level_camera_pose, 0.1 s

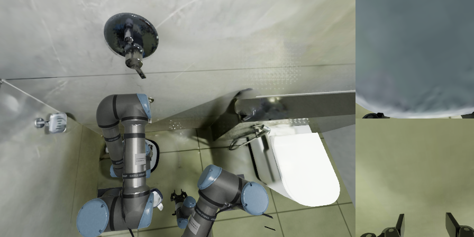R 87 1412 -141, -5 84 54, -100 0 -9, 56. L -147 1187 127, 1 100 0, 19 0 98, 87. Camera 1457, 6 94 35, 100 -6 0
R522853215495584554400500491056 L463797282501600500519500598087

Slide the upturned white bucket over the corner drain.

L457797283501600500519500598087
